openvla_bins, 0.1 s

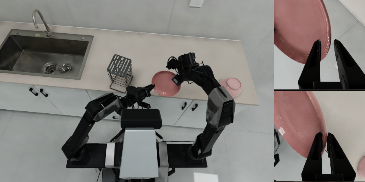R 222 -81 910, -14 -5 99, 72 -69 6, 6. L 94 -32 986, 75 -50 43, -55 -11 83, 20. Camera 988, 2 -48 -88

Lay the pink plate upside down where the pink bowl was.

128 128 128 128 128 128 0 128 128 128 128 128 128 59
